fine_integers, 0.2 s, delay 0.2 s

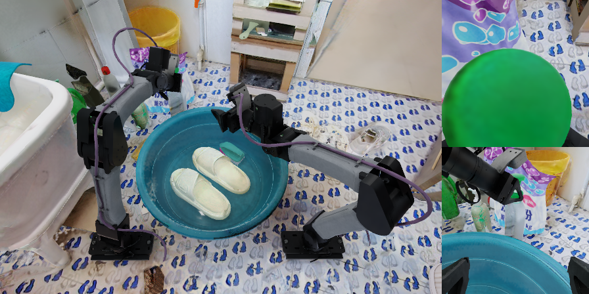R 351 -20 305, 74 64 -21, 66 -75 -1, 78. L 559 171 228, 75 -14 -65, -19 -98 -1, 43. Camera -193 2 855, 57 -2 -82, -1 -100 1
35125,-2046,30451,-20097,-7465,-16244,7751,55856,17110,22800,27717,-2689,12858,4325

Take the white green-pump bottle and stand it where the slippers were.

35496,-2235,30949,-19833,-7637,-16107,7842,54654,15477,32958,26936,-2979,13804,0
